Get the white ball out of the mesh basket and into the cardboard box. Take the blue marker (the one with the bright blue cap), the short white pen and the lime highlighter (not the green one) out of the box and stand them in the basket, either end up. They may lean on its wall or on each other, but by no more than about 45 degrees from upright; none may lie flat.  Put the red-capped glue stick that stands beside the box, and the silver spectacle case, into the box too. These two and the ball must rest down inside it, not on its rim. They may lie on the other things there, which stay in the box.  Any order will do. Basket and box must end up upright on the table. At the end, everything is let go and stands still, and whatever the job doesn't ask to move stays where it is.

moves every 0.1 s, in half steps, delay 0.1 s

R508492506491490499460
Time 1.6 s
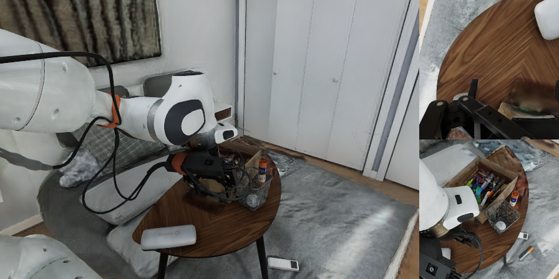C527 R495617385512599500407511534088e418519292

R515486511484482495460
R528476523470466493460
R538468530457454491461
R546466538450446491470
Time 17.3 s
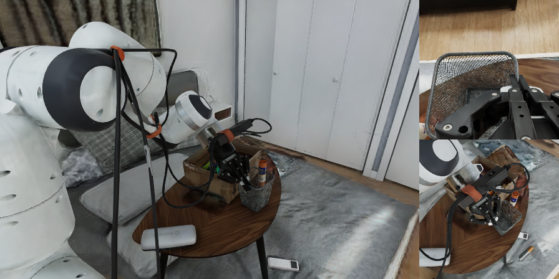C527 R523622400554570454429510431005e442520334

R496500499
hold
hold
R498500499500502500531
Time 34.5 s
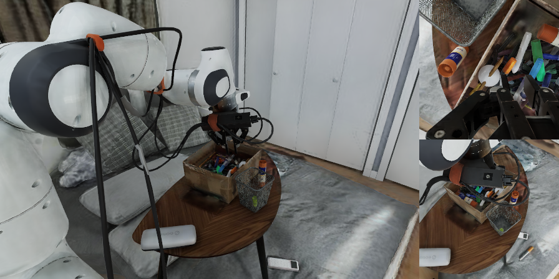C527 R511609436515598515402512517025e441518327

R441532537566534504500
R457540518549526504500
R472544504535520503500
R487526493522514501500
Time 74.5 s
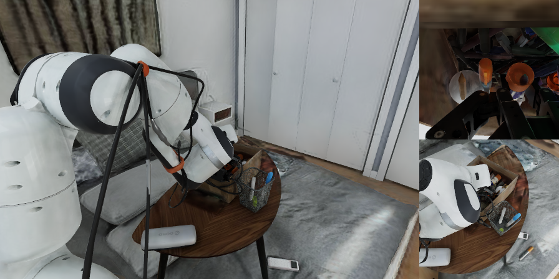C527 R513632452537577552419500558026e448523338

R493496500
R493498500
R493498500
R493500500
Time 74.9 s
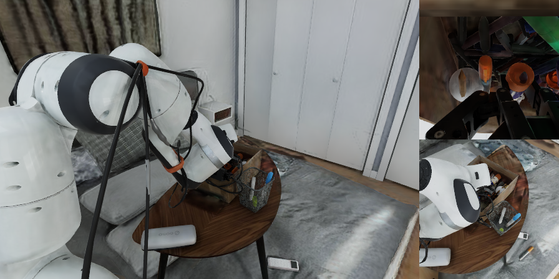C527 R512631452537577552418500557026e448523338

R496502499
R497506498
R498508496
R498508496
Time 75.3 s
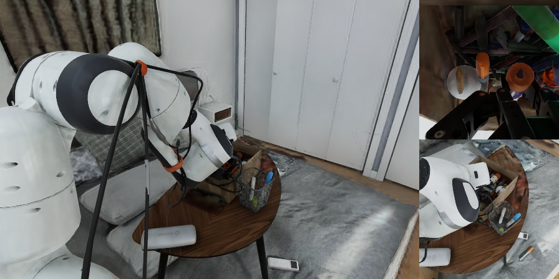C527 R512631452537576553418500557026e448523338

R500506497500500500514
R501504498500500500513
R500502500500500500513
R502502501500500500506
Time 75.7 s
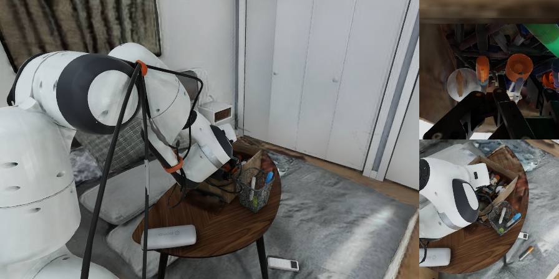C527 R512632452537577552418500557036e448523338

hold
hold
hold
hold
hold
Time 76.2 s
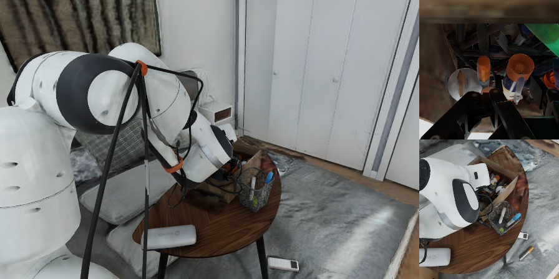C527 R512632452537577552418501557039e448523337

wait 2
R497472500
R497444498
R491396489
R488408479
R481384464494502501500
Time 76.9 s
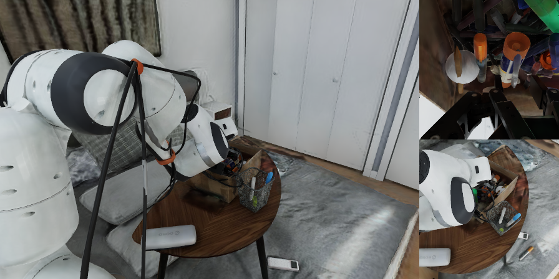C527 R512624454537575554418499557039e446521334

R459392424486512512500
R438396391480522525500
R408430357473530537539
R388462338472534546539
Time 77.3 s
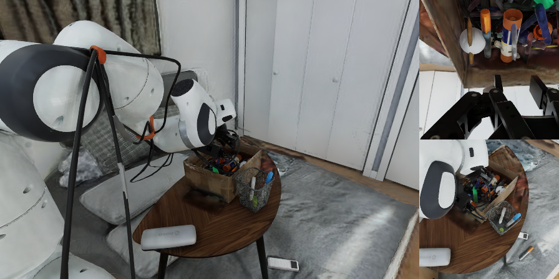C527 R510609447537580548423497564040e439517321

R378492328471538551536
R377508325471542553526
R375514328471546553517
R374512333471546553508
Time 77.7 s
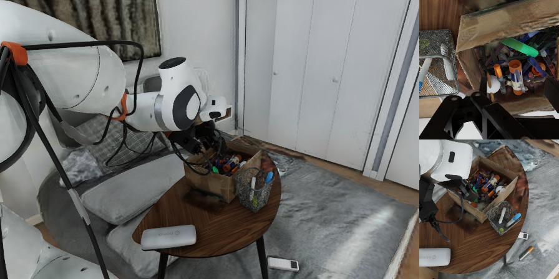C527 R496606424524593529438492578074e430516302

R375508335472548552500
R377506339472548552500
R380506339474548553500
R381506340474548553500
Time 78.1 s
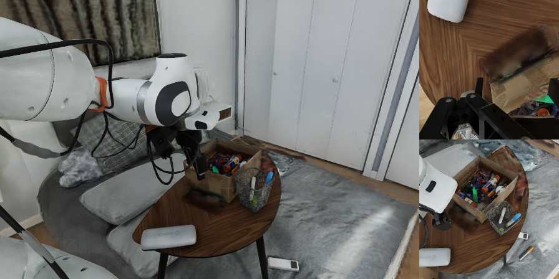C527 R481608401504599510460492591077e424519289

R389532350476546550500
R394556359479544546500
R418586399485532534500
R438604433490522525500
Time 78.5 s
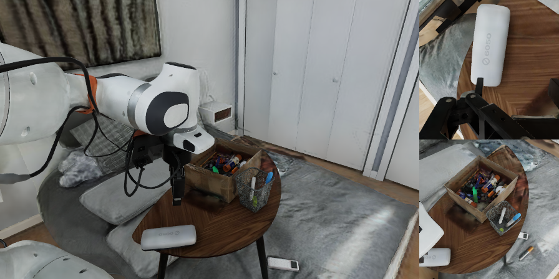C527 R468613379483599499482498598077e419523279

R457592467495514514500
R474576491501510508500
R483546503503508507500
R490522507504508505500
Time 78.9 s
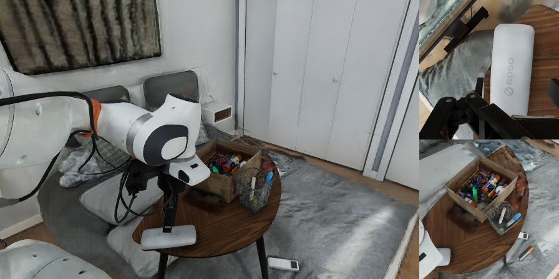C527 R462628372476597495487502599077e418523278

R494506508504508505500
R496500509504506505500
R494498508504506505500
R493498510504506505500
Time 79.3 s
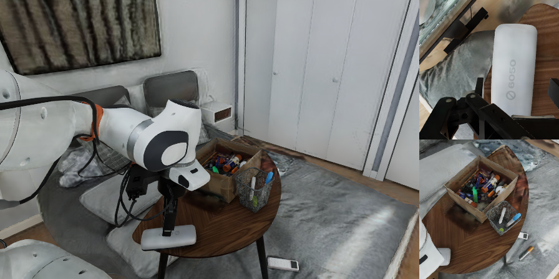C527 R462629372476597495487502599077e418523279

R495498506
R498500506
hold
hold
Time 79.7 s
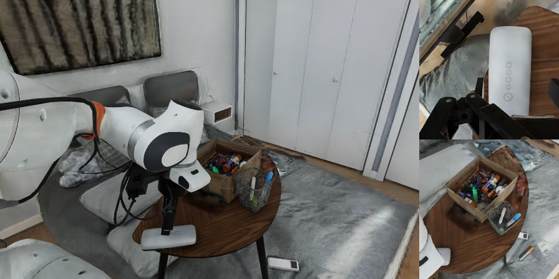C527 R461628373474596498491500600077e417523279

hold
hold
hold
hold
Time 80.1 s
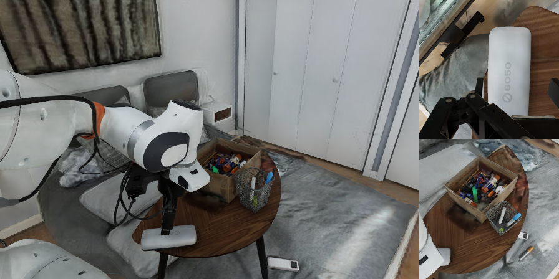C527 R461629373474596497490500600077e417523279

hold
hold
R500514500
R500530500
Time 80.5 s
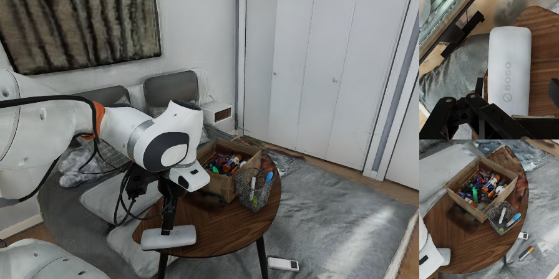C527 R461629373474597497490500599077e417523280

R500558500
R498580499
R498586496497502500500
R496584495
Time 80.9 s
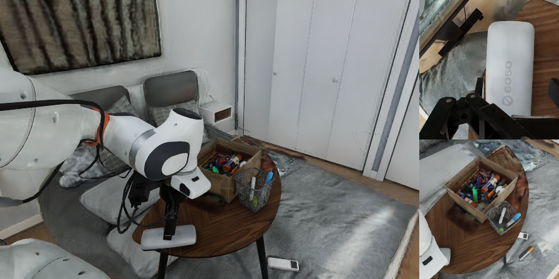C527 R461636374475597498490499599077e419521283

R498564496
R497544498
R496524499
R496510499
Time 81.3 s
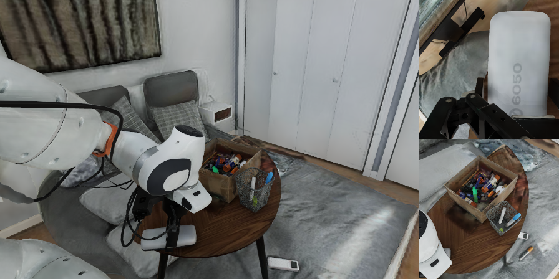C527 R462645373475597497491501600077e422519289

R496504499
R494500501
R494500501503500500460
R496500499503500500460
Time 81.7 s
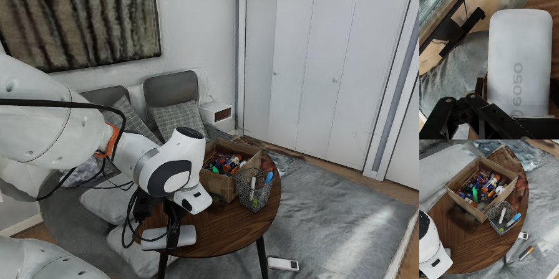C527 R462646373474597496491501600076e423519290

R496500499503500500460
R494500498502500501460
R494500498502500501460
R494500498502500501460
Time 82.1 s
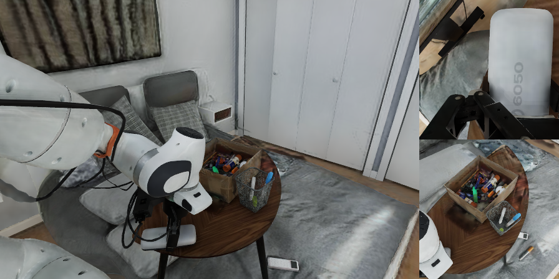C527 R462646374475597497491501600065e423519289

R496500499
R496500499
hold
hold
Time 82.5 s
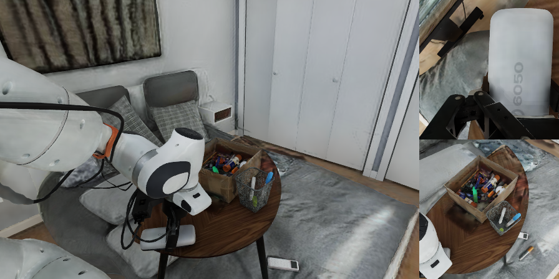C527 R461646373474597498491500600065e422519289

hold
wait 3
R500470500
R500440500
R500384500
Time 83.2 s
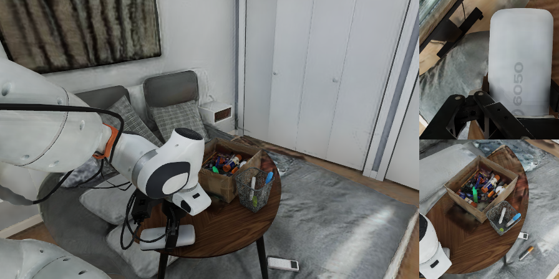C527 R461646373474597498491500600065e422520287

R503334500
R508302503
R513288502496506495490
R538328540495520494490
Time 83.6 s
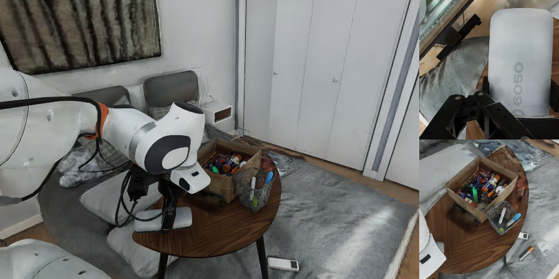C527 R460626375472596500488497599065e418522280

R561370579492532494490
R582428619488544496490
R592470646486550502490
R604496667485554504490
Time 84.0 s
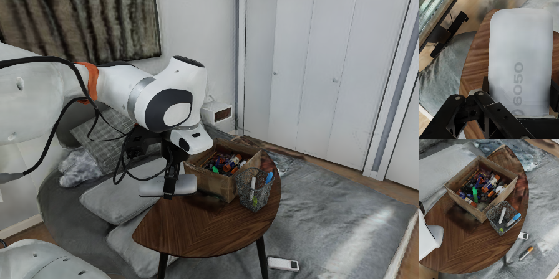C527 R467605387475597507505494600065e419522284

R612510680486554502490
R613512685488554503490
R612508687489554502490
R611504689492556501490
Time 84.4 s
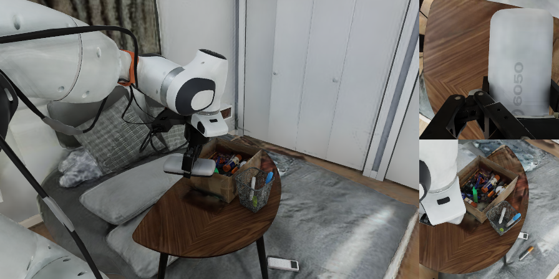C527 R479607408476596510526497596065e429516304

R609502687493556503490
R595528662493548503490
R581556637495540504490
R556584593496528502490
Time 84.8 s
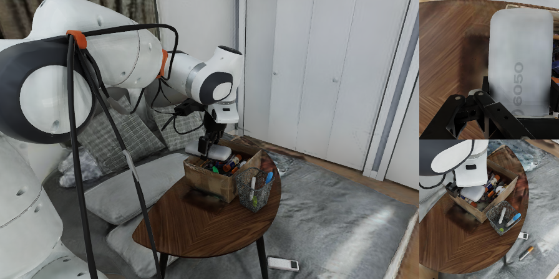C527 R493609431478597514548498588065e440518324

R535600557496518502490
R519594531496512502490
R510580520499508502490
R505558514499506502490
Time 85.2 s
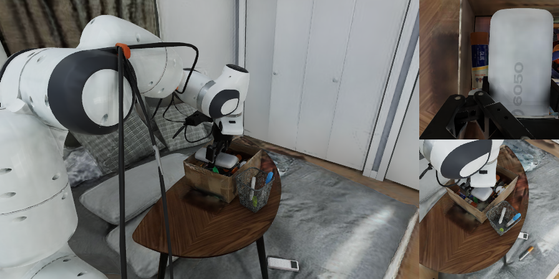C527 R498623439479597514555500584065e446521335

R501542508
R501522506
R501510506
R503504507
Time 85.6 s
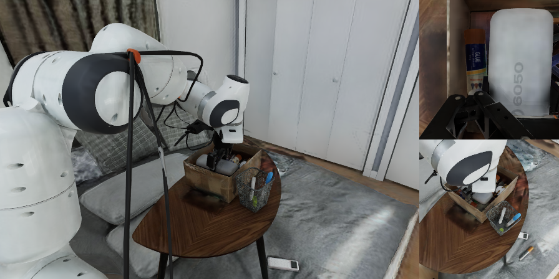C527 R498629439479597513556501583065e448523338

R503502507
R501502506
R501502506
R502502504
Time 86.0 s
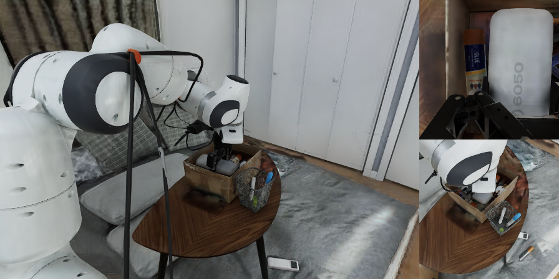C527 R498629440479597514556500583065e448523338

R502502504
hold
hold
R500498503500502500514
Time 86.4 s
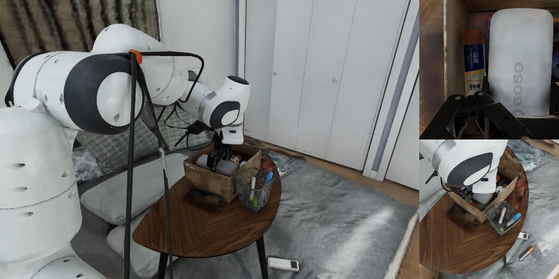C527 R498630440479597514556500583065e448523338

R500498503500502500509
R500498503500502500509
hold
hold
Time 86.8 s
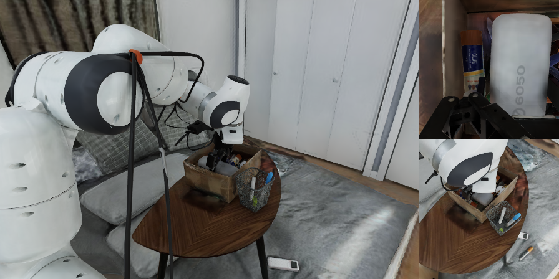C527 R498630440479597515557500582073e448523338

hold
hold
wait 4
R498476499
R498452499
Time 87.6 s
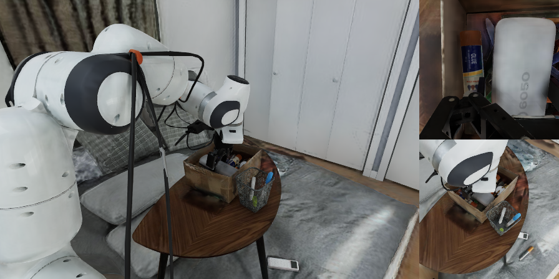C527 R498629440479597515557500582073e448523338

R498408499
R496370492
R497356488
R498360482
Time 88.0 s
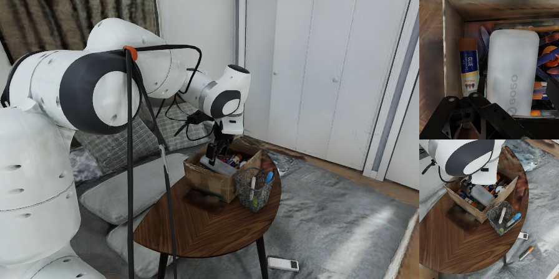C527 R498616443478596517557499582073e447522336

R502390477
R506422475492498497500
R508458476492498497500
R509482477492498497500
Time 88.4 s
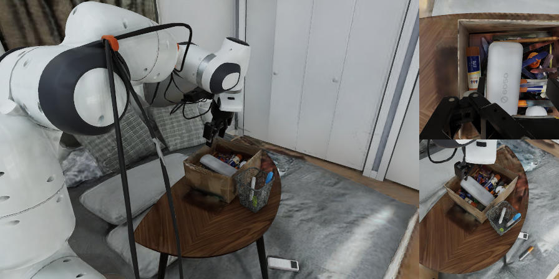C527 R497602443478596518557498582073e445520333

R509494477492498497500
R509498477492498497500
R509498477492498497500
R509498477492500497500
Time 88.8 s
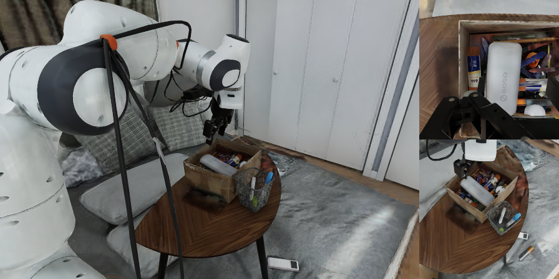C527 R497601443478596517557498582073e445520332

R508496481494500498500
R504494488
R502494494
R500496497
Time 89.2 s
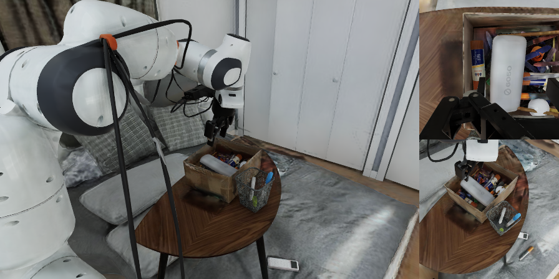C527 R499601440479597514557500582073e445520332

hold
hold
hold
hold
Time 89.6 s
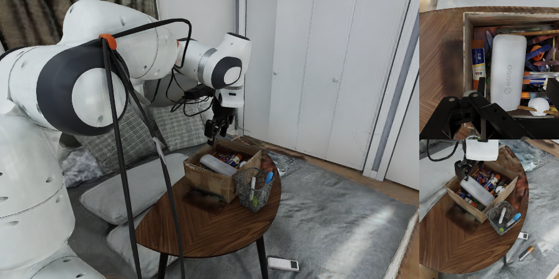C527 R499601440479597514557500582073e445520332

hold
hold
hold
hold
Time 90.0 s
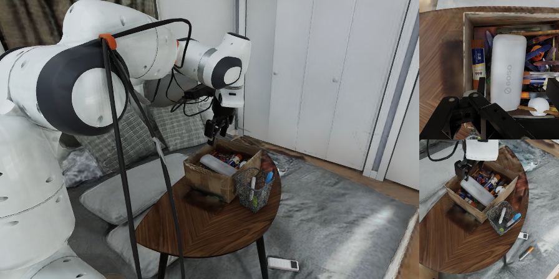C527 R499601440479597514557500582073e445520332

hold
hold
hold
hold
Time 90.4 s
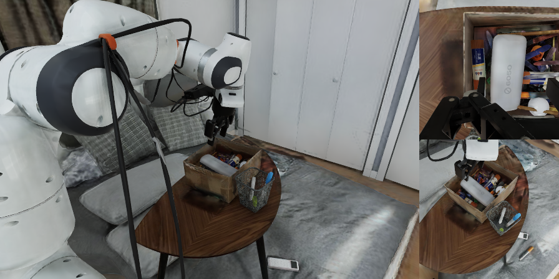C527 R499601440479597514557500582073e445520332

hold
hold
hold
hold
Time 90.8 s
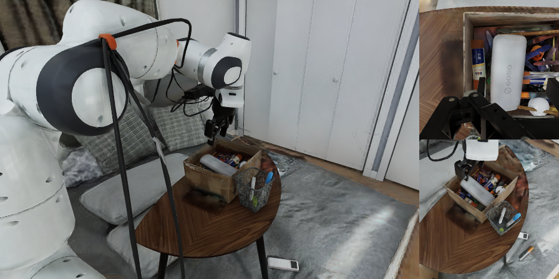C527 R499601440479597514557500582073e445520332

done
